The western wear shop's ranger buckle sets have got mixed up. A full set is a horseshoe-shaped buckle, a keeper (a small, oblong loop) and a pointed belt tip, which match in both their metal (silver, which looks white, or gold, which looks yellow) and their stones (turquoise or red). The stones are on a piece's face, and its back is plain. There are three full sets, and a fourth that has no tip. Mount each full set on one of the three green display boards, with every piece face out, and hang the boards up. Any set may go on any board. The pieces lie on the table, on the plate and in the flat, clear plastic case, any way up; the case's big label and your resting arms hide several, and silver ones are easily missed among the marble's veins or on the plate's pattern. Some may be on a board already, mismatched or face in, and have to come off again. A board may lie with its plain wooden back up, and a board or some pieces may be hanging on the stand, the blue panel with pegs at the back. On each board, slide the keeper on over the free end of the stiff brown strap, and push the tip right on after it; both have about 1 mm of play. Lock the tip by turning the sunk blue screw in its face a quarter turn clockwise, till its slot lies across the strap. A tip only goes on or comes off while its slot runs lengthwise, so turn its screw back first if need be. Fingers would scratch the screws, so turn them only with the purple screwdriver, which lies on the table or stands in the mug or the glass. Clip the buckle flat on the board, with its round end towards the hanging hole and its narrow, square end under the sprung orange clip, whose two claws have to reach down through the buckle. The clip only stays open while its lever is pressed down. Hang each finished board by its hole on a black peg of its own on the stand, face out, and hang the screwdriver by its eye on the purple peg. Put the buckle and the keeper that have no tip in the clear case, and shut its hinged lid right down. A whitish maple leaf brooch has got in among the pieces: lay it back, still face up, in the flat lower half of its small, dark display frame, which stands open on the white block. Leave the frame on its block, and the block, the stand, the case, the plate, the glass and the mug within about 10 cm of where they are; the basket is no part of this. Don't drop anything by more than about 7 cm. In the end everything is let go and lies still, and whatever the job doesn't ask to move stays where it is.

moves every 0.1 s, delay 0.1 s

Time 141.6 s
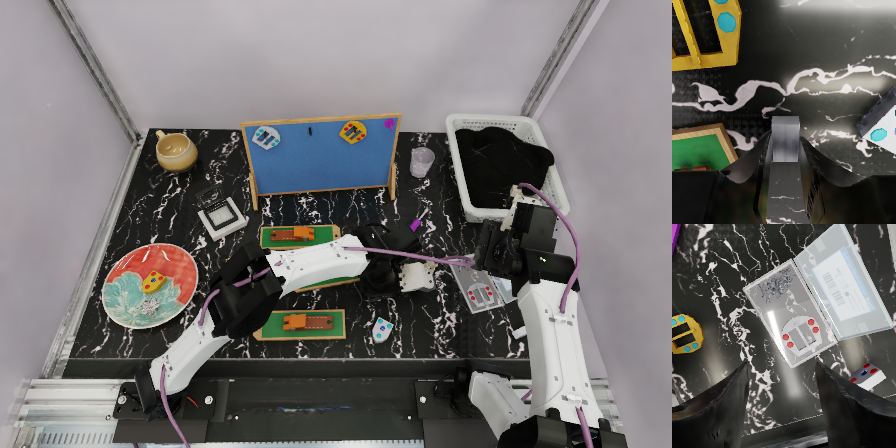C557 R588683346517578561597499475050 L529720341529596503501503400019

L495501497
L496501497
L496501497
L496501497
L496501497
L496501497
L496501498
L496501498499500501517
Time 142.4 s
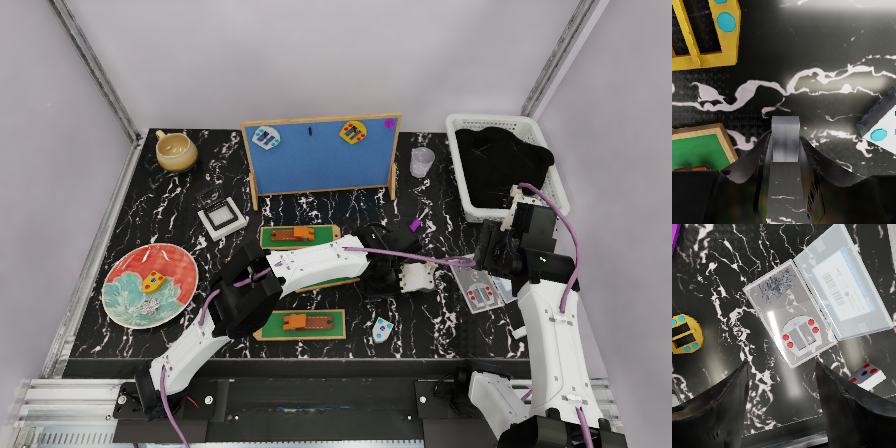C557 R588683346517578561597499475050 L529720341528596503501503400019

L496501498498500501517
L497501498499499501515
L503499501
L506499503
